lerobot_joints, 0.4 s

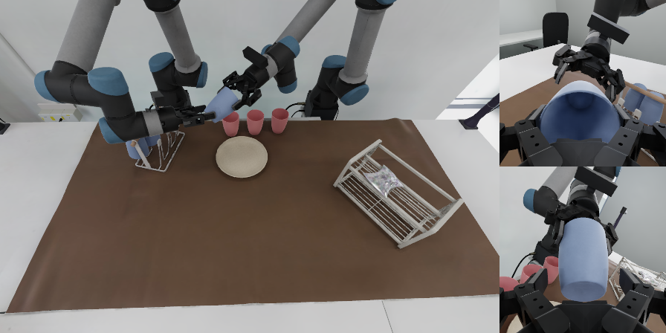R joints -190 -72 94 -35 -36 -193, 425 -146 302, -42 90 -14, 80 44 40, 85. L joints -252 -80 128 -209 -71 -6, 387 -86 315, 58 -75 -32, -79 -61 0, 75. Camera 985 -38 801, -57 3 -82, 3 100 2
{"right_j1.pos": -190.3, "right_j2.pos": -72.3, "right_j3.pos": 94.5, "right_j4.pos": -35.2, "right_j5.pos": -36.4, "right_j6.pos": -193.2, "right_grip.pos": 100, "left_j1.pos": -251.6, "left_j2.pos": -79.8, "left_j3.pos": 128.3, "left_j4.pos": -209.0, "left_j5.pos": -71.5, "left_j6.pos": -6.5, "left_grip.pos": 88}

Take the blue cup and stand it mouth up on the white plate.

{"right_j1.pos": -197.5, "right_j2.pos": -81.0, "right_j3.pos": 89.9, "right_j4.pos": -47.9, "right_j5.pos": -50.4, "right_j6.pos": -176.3, "right_grip.pos": 100, "left_j1.pos": -250.5, "left_j2.pos": -83.5, "left_j3.pos": 126.8, "left_j4.pos": -195.1, "left_j5.pos": -73.6, "left_j6.pos": -8.5, "left_grip.pos": 41}
